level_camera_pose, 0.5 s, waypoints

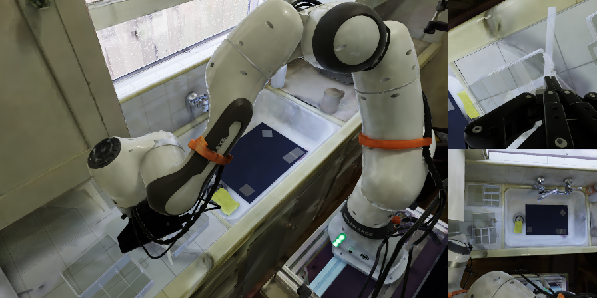R -168 718 369, 14 99 5, -93 15 -34, 1. Camera 868, 0 73 69, 100 0 0
R458680342514599505407515466001

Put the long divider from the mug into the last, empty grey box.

R433685327501600500405501470000
